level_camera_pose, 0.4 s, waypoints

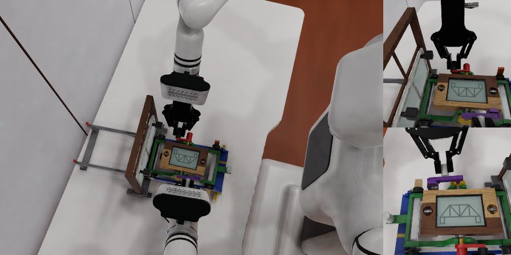R -30 864 336, -10 88 -45, -98 -1 21, 13. L -10 842 194, 4 71 71, 99 8 -14, 11. Camera 949, 0 93 37, 100 0 0
R492716334490588455402499521013 L498711298504571571599508486011

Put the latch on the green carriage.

R492716334490589455402499521011 L497711299510571570599503483000
